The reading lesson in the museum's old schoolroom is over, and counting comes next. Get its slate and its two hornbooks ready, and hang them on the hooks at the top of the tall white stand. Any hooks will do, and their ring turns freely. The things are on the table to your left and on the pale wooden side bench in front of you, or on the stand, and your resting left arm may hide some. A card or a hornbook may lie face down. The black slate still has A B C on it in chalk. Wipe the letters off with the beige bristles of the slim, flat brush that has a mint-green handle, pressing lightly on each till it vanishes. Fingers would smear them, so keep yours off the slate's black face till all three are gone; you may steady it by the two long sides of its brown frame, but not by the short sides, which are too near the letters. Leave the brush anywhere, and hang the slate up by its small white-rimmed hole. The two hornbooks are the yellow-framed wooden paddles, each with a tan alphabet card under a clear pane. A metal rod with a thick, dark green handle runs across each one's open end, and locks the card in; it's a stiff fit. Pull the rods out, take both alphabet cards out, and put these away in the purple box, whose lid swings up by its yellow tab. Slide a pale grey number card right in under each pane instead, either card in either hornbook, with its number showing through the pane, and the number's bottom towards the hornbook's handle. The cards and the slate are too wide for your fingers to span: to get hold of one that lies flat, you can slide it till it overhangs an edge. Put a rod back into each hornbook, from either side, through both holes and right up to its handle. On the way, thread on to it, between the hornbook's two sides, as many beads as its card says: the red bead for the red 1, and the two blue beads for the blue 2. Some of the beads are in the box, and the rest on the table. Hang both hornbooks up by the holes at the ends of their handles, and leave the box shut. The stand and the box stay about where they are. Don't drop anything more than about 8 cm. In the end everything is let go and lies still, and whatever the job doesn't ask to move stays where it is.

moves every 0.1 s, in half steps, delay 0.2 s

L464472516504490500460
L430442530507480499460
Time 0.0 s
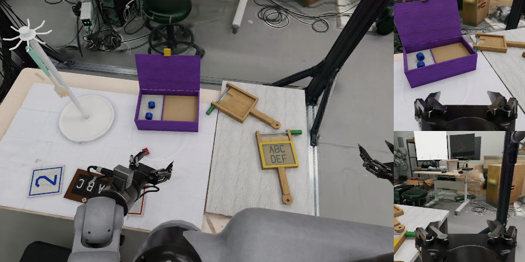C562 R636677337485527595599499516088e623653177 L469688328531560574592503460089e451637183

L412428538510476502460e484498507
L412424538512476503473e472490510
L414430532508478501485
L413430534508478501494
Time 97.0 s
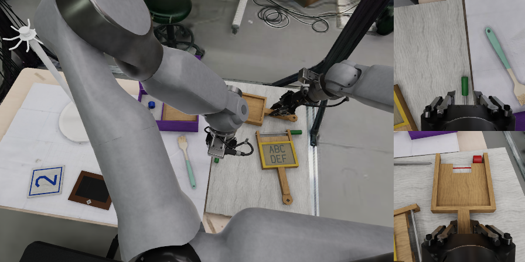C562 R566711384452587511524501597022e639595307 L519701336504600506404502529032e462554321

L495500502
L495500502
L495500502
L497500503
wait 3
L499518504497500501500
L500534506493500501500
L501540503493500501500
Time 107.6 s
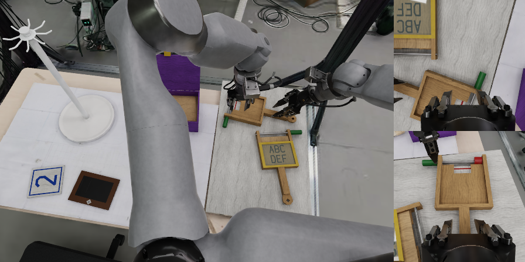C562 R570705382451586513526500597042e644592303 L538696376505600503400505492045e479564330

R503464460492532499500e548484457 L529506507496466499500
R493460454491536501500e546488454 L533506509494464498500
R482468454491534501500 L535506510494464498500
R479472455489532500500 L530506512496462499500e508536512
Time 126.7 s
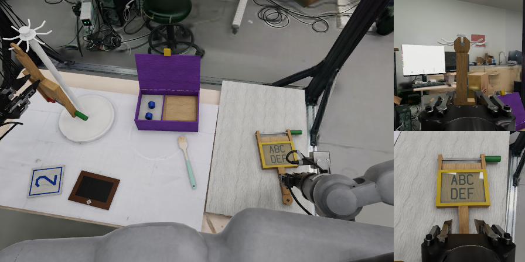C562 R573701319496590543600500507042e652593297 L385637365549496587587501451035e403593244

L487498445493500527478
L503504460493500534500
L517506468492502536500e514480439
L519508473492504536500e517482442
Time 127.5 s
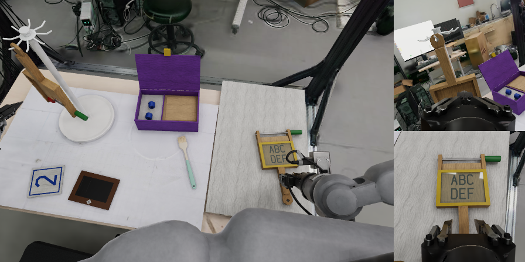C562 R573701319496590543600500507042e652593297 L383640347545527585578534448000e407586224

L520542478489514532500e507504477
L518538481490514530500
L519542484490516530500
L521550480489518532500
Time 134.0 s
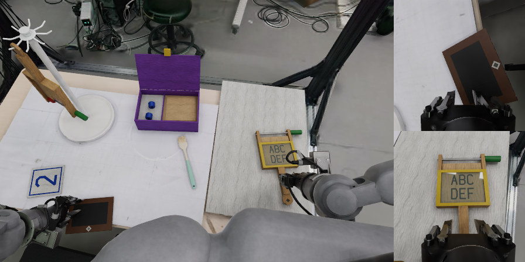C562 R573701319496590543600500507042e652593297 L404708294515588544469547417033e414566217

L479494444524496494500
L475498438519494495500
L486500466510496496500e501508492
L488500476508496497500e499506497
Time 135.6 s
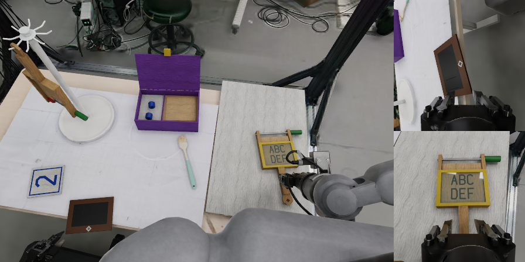C562 R573701319496590543600500507042e652593297 L396705272520568570479573435033e417572206

hold
L494526504512502496500
L490546504519504495500
L487552501517502496500
L492534514512500498500
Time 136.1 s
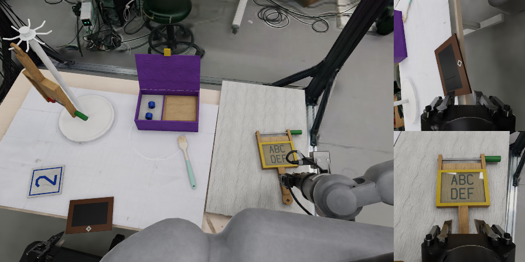C562 R573701319496590543600500507042e652593297 L396708272523563574480577440033e416577206

L501522524507500499500
L506512528
L504506523e492508514
L503502519e492500514
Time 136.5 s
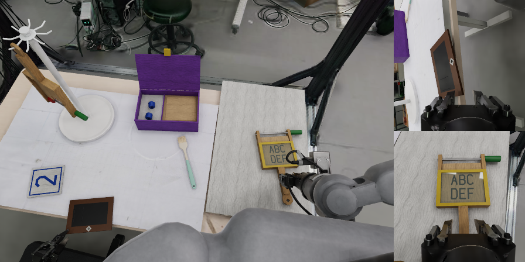C562 R573701319496590543600500507042e652593297 L396714274524557578481582446033e414589205

L507500516
L504500512
L503498514
L502498516
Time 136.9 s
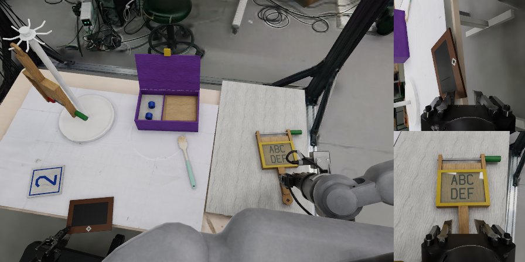C562 R573701319496590543600500507042e652593297 L396715277525557578481582446033e413589207

L503498514
L502498512502500501467
L500498506502500501467
L499502502500502500478
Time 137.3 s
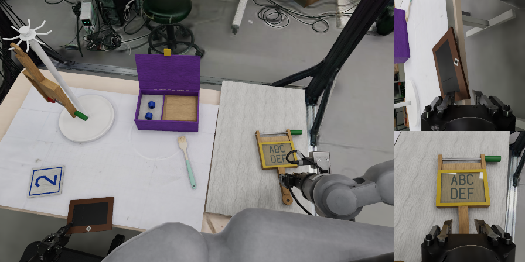C562 R573701319496590543600500507042e652593297 L397715280525557579481582446028e413589208

L500502500498502499478
L500504500498500499478
L500504500
L501504498
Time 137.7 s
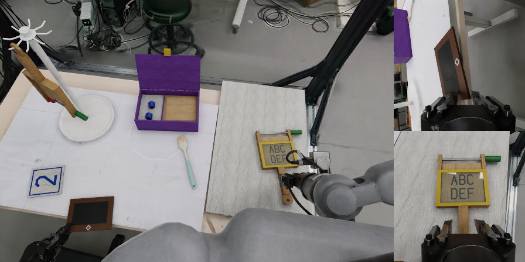C562 R573701319496590543600500507042e652593297 L397714280525556579481583447023e413589208

L501504498
L501504498
L500504500
L500504500
L501504498
L501504498
L502472505
L504440510
L506422513499500502481
L508422512499502502486
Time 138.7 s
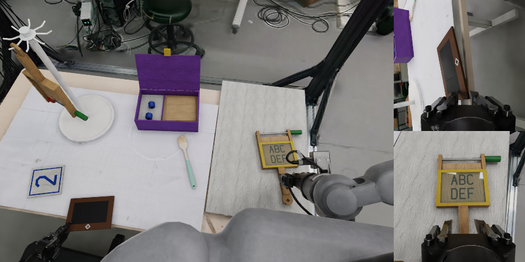C562 R573701319496590543600500507042e652593297 L397710281525556579481583447018e414585208

L507422514498500499491
L506420517496498499494e518420514
L508428529488488497500e524406525
L515440538478480496500
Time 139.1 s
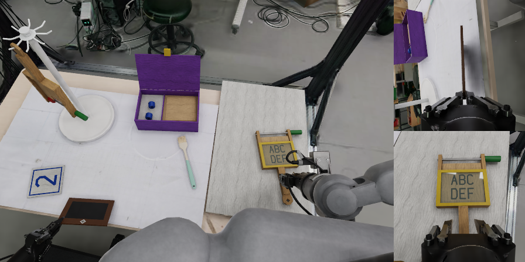C562 R573701319496590543600500507042e652593297 L398694284525557578482582446005e417570208

L525454545474478494500
L524466546474478494496
L523474544474478494496
L520476540474478494496e523434556
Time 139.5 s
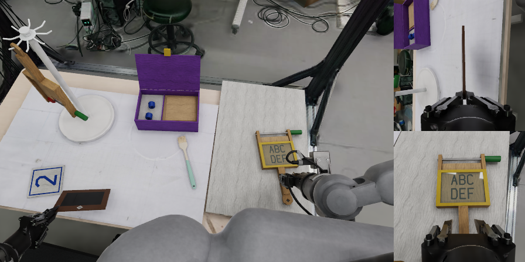C562 R573701319496590543600500507042e652593297 L399685290514569571494572431005e423553213

L522476541474478494496e522438558
L522478541474478496496
L523472546474478494496
L522468548475476492496
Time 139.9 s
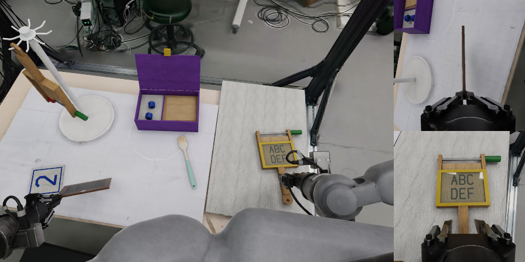C562 R573701319496590543600500507042e652593297 L401681298505582557512557418005e428540223

L520458553478476491496
L521452556480476490496
L519442561483476489496e525466545
L517434565484474487496e524468546
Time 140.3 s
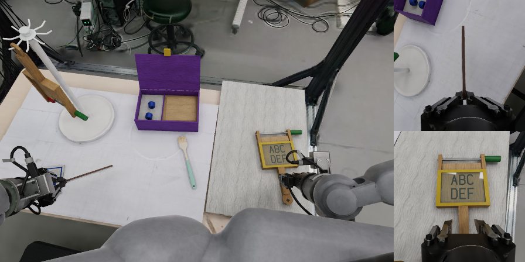C562 R573701319496590543600500507042e652593297 L405675306501591542533539414005e432532231

L511422569486474488496
L515410575491474486496
L513404574495474485496
L511400574500476485496
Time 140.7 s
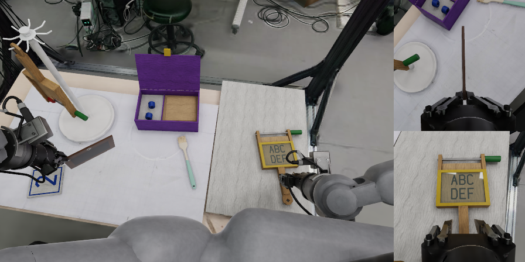C562 R573701319496590543600500507042e652593297 L409661318505595530555523419005e437527238

L512400572501476486496
L512398572501476486496
L510398571502476484496
L508400572502476484496
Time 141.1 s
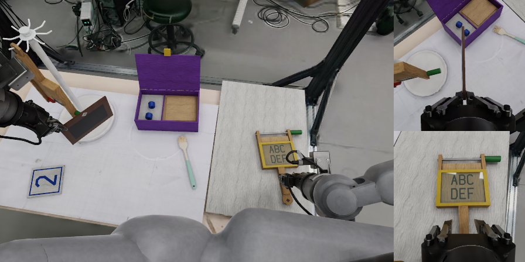C562 R573701319496590543600500507042e652593297 L413642331511595529572513432005e440524241

L488404573503480488496
L470408574502484490496
L460438557502490494496
L461468538
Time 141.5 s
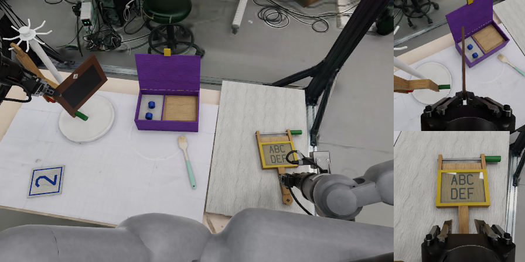C562 R573701319496590543600500507042e652593297 L413623344517593532583504444005e441523246

L472484521
L480486518
L484488517
L488490514
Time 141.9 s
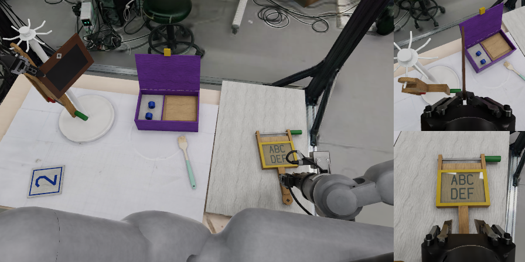C562 R573701319496590543600500507042e652593297 L406617351518593533585503447005e439524252

L489492511
L492492510
L492492510
L492492510
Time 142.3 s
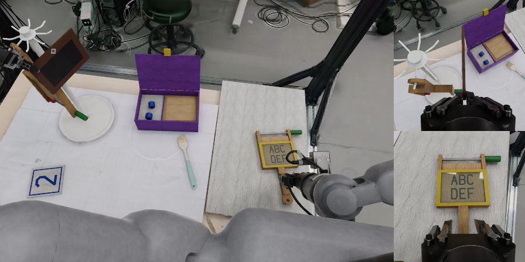C562 R573701319496590543600500507042e652593297 L403615353517593533585503447005e438525255

L493494508
L498496506
L500496504
L503496503
